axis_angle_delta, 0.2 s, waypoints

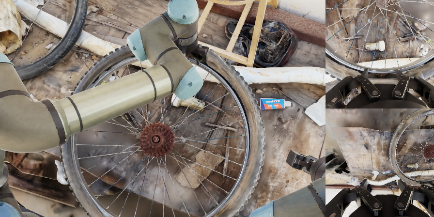R 374 -373 447, 50 -4 -86, 1 100 -3, 87. L 682 40 221, 23 1 -97, -3 100 0, 81. Camera 3 -158 1218, 43 18 -89, 38 -92 0

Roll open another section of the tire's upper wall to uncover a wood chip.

left position: 0.1 0.0 0.2; rotation: -0.23 -0.88 0.41 0.2; gripper: 8.1
